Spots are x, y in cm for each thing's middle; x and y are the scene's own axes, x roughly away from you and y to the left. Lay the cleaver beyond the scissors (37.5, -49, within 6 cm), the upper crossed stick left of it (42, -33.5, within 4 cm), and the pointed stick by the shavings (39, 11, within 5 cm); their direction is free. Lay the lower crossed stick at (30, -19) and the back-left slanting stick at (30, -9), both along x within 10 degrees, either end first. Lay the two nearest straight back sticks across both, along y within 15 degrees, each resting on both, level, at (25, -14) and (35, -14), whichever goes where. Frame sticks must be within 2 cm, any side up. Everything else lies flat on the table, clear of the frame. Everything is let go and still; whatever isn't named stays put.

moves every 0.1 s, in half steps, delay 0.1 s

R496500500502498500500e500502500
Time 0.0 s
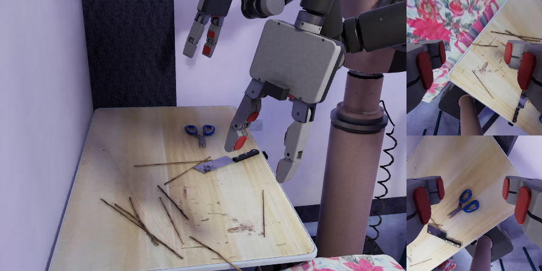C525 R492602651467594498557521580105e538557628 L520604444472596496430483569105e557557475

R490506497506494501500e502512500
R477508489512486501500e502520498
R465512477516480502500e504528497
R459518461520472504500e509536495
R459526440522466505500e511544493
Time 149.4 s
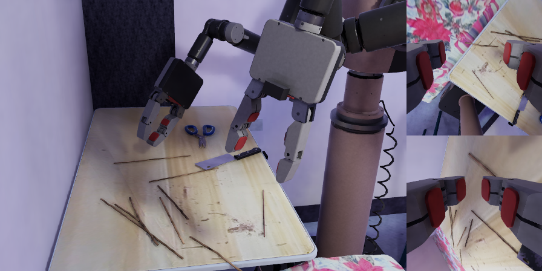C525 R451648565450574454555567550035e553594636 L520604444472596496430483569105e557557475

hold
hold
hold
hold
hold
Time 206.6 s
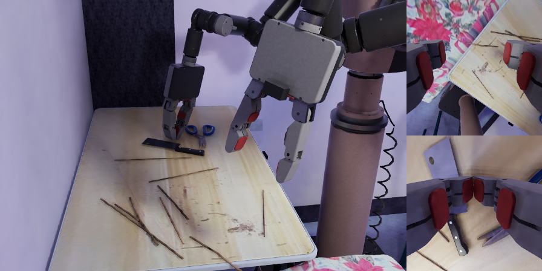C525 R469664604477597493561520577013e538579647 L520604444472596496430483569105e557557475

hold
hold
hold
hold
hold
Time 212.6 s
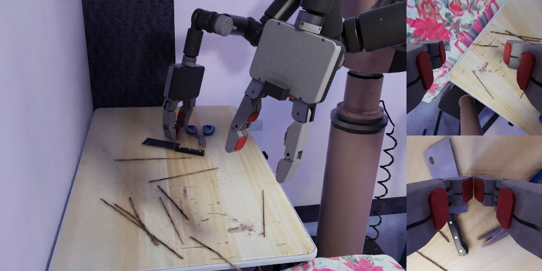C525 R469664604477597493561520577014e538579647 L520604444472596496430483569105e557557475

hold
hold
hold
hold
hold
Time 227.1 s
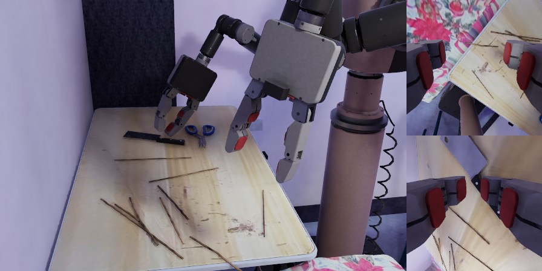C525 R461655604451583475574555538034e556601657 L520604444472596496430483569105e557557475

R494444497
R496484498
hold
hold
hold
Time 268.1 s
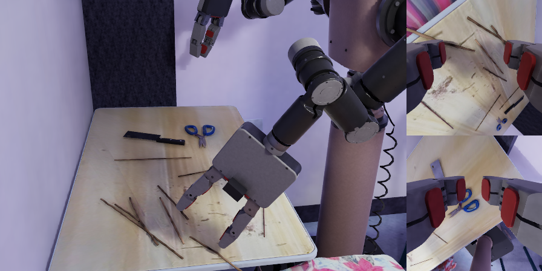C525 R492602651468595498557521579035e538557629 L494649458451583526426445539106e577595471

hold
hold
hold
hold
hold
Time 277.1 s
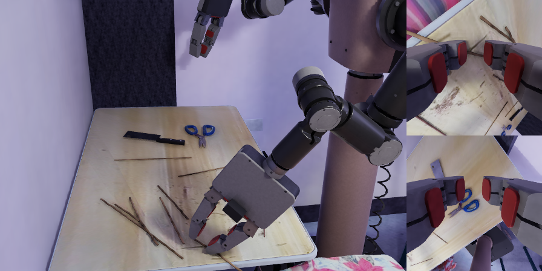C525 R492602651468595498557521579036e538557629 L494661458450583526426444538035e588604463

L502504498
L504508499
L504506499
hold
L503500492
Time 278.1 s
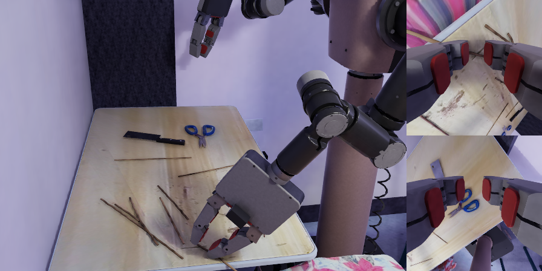C525 R492602651468595498557521579037e538557629 L495661453449582525426443537034e589605461

L504500480
L504500486498498500500
L503502492
L498486500
L494470503
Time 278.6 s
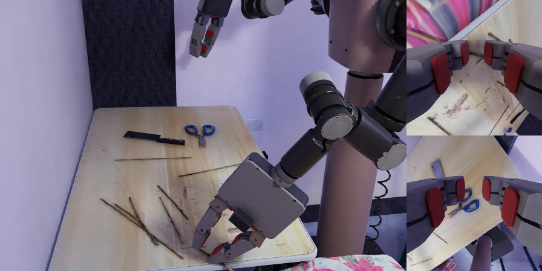C525 R492602651468595498557521579034e538557629 L496661449449583524426444537035e588605459

L494442501
L496418500
L494446499
L496484500
hold
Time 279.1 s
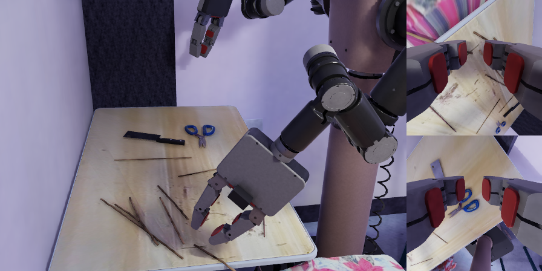C525 R492602651468595498557521579036e538557629 L496649450449583524426444537034e582600458

L500500500500500500505
hold
hold
hold
hold
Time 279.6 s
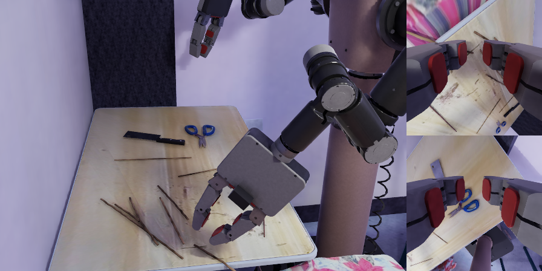C525 R492602651468595498557521579035e538557629 L496649450449583524426444537035e582600458

hold
hold
L500500500500500500505
hold
hold
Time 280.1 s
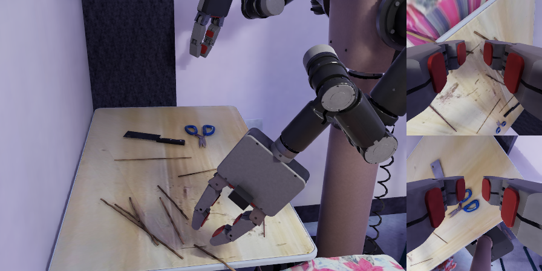C525 R492602651468595498557521579036e538557629 L496649450449583524426444537034e582600458

hold
hold
hold
hold
L500500500500500500506
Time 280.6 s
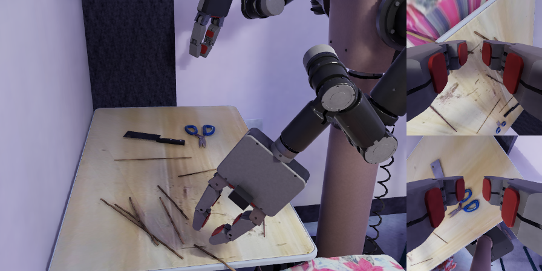C525 R492602651468595498557521579035e538557629 L496649450449583524426444537034e582600458

hold
hold
hold
hold
hold
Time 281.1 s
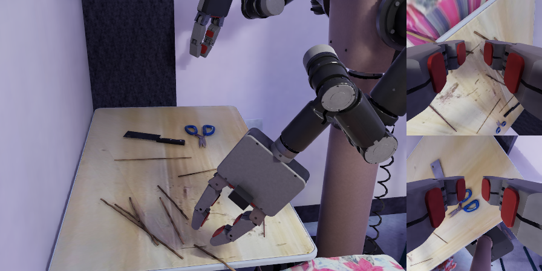C525 R492602651468595498557521579035e538557629 L496649450449583524426444537036e582600458

hold
L500500500500500500505
hold
hold
hold
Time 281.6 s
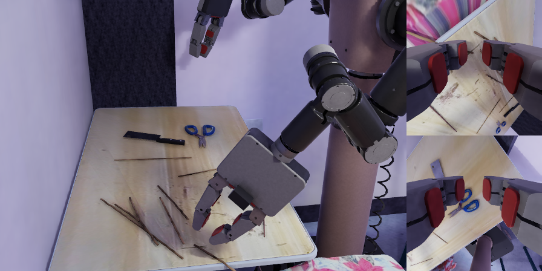C525 R492602651468595498557521579036e538557629 L496649450449583524426444537034e582600458

hold
hold
hold
L500500500500500500505
hold
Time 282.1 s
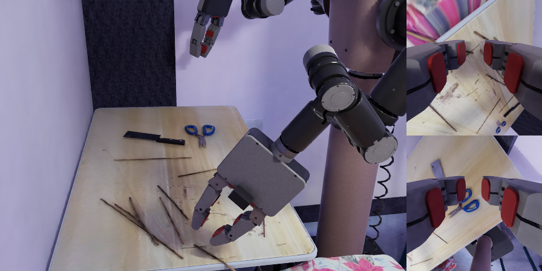C525 R492602651468595498557521579035e538557629 L496649450449583524426444537037e582600458

hold
hold
hold
hold
hold
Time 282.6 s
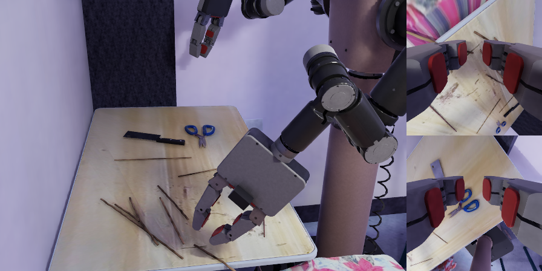C525 R492602651468595498557521579036e538557629 L496649450449583524426444537033e582600458

hold
hold
hold
L500500500500500500505
hold
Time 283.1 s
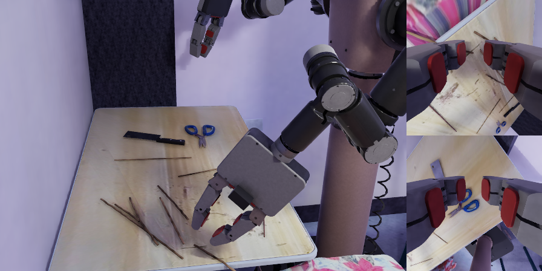C525 R492602651468595498557521579035e538557629 L496649450449583524426444537037e582600458

hold
hold
hold
hold
hold
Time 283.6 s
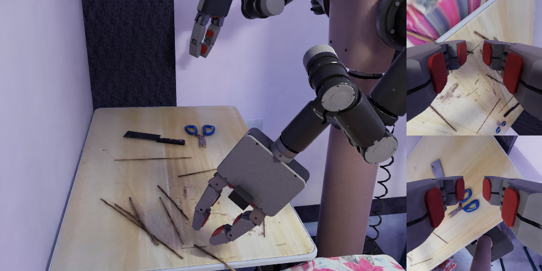C525 R492602651468595498557521579037e538557629 L496649450449583524426444537032e582600458

L500500500500500500506
hold
hold
L500500500500500500505
hold
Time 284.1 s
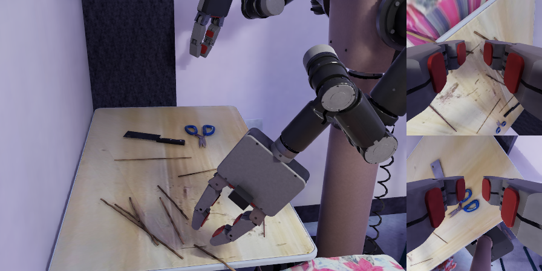C525 R492602651468595498557521579034e538557629 L496649450449583524426444537037e582600458

hold
hold
L500500500500500500505
hold
hold
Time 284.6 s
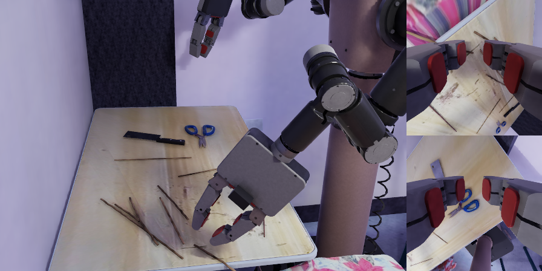C525 R492602651468595498557521579036e538557629 L496649450449583524426444537034e582600458

hold
hold
hold
hold
hold
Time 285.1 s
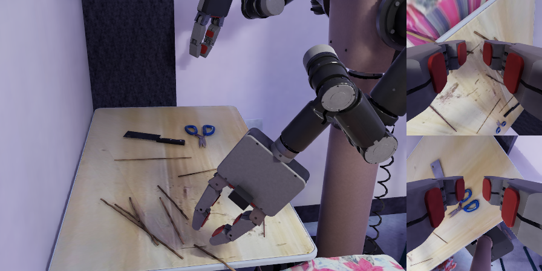C525 R492602651468595498557521579035e538557629 L496649450449583524426444537036e582600458

hold
hold
L500500500500500500505
hold
hold
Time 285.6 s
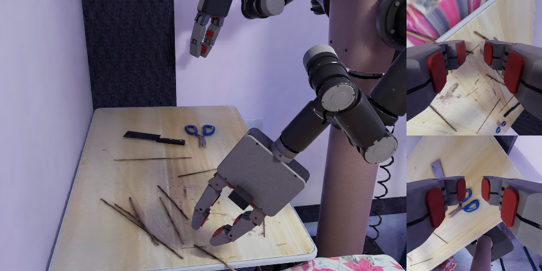C525 R492602651468595498557521579035e538557629 L496649450449583524426444537035e582600458

hold
hold
hold
hold
L500500500500500500505
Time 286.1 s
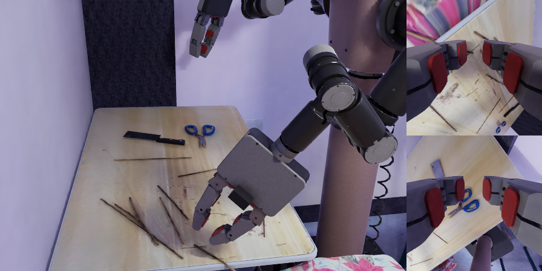C525 R492602651468595498557521579035e538557629 L496649450449583524426444537035e582600458

hold
hold
hold
hold
hold
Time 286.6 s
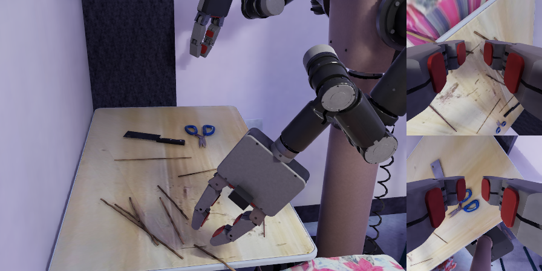C525 R492602651468595498557521579035e538557629 L496649450449583524426444537036e582600458

hold
L500500500500500500505
hold
hold
hold
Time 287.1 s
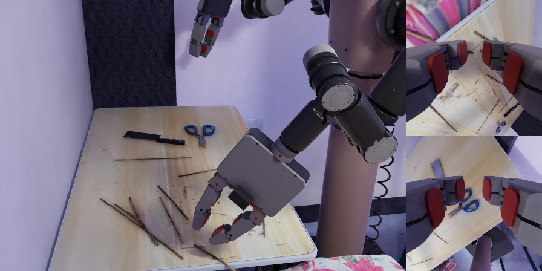C525 R492602651468595498557521579035e538557629 L496649450449583524426444537034e582600458

hold
hold
hold
L500500500500500500505
hold
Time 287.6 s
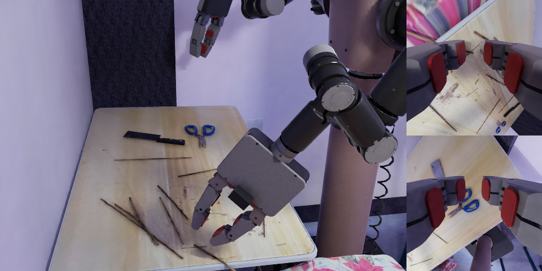C525 R492602651468595498557521579036e538557629 L496649450449583524426444537037e582600458

hold
hold
hold
hold
hold
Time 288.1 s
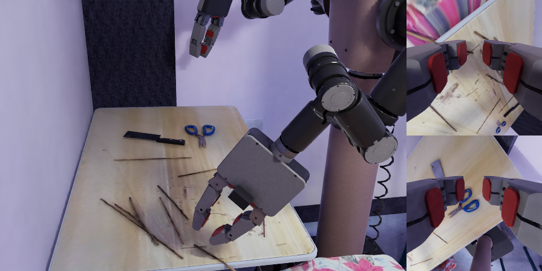C525 R492602651468595498557521579035e538557629 L496649450449583524426444537033e582600458

hold
hold
hold
L500500500502498498505e500500498
L502504500504494497500e496496498
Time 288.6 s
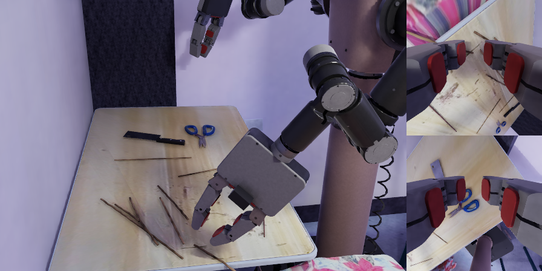C525 R492602651468595498557521579035e538557629 L496649450449583524425444536037e582600458

L504510500505490491500e492494497
L506512503508486485500e487490494
L508514501508482483500e485488492
L510516497509476479500e483486492
L513518496509472475500e479482491
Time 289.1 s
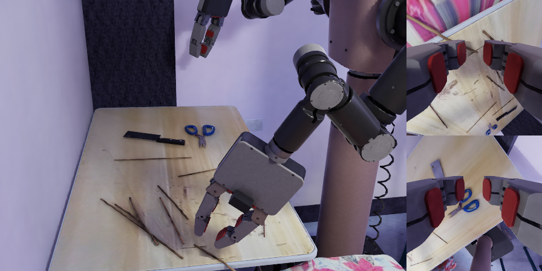C525 R492602651468595498557521579036e538557629 L498652450457587523415452522034e580598457

L515518492509468475505e479480489
L520518488507466473500e479480489
L522516485503464472500e477478489
L523512481501460472500e477476489
L527512475499460474500e477476489
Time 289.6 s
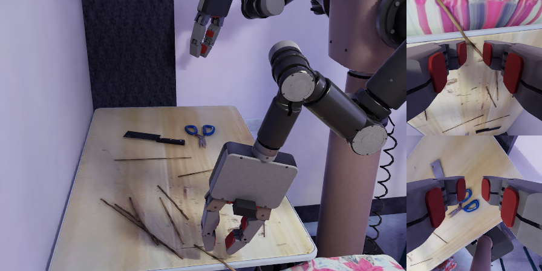C525 R492602651468595498557521579035e538557629 L503657447473595518404475489035e574593454

L528508471497460475500e479476489
L528504469495460475500e479474489
L526500467495460477505e479474489
L526498467492462481500e483476492
L524496469492466485500e487480492
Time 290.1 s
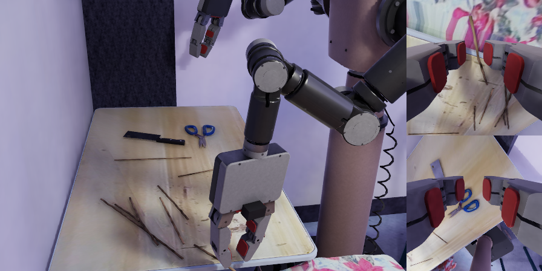C525 R492602651468595498557521579037e538557629 L510659439490599508412495453034e569587452

L522496472492472487500e489482493
L519496476493476489500e491484495
L514494482495482493500e493488495
L507496489497490496500e496492498
L502500496498496498506e496496498
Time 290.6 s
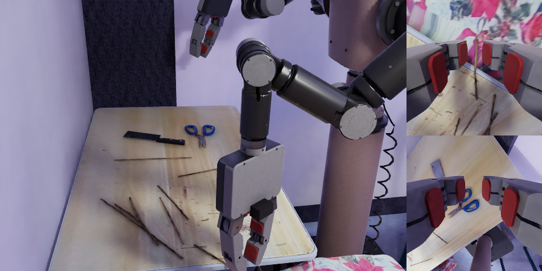C525 R492602651468595498557521579034e538557629 L515658433499600500424500435034e567583450

hold
hold
hold
hold
hold
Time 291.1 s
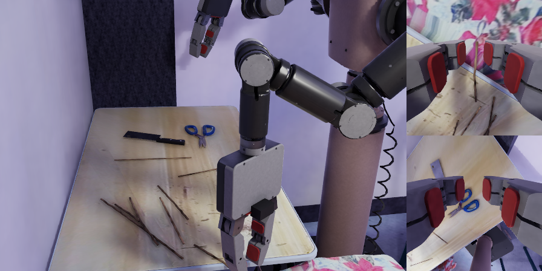C525 R492602651468595498557521579037e538557629 L516658433500600499425500434034e566583450

hold
hold
hold
hold
L500500500500500500505
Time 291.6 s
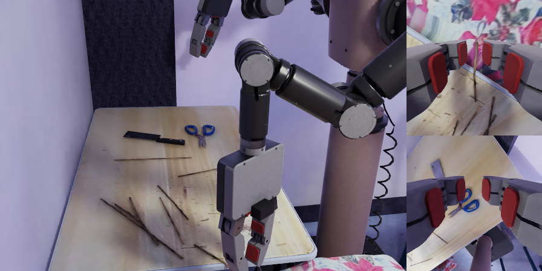C525 R492602651468595498557521579034e538557629 L516658433500600499425500434034e566583450

hold
hold
hold
hold
hold
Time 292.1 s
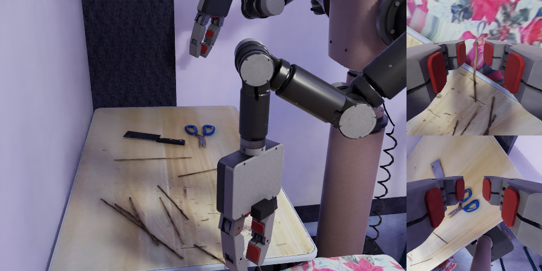C525 R492602651468595498557521579037e538557629 L516658433500600499425500434035e566583450

hold
L500500500500500500506
hold
hold
hold
